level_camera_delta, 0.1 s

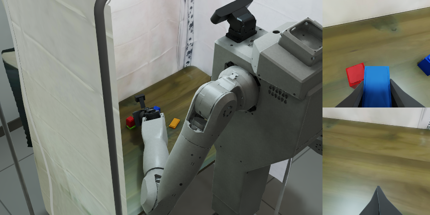R 228 1475 1763, -70 47 54, 61 0 79, 0. L -105 1489 1615, -35 60 72, 91 1 42, 31. Camera 1570, 0 66 75, 100 0 0

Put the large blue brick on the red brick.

R500500500500500500501 L497497502501500501489
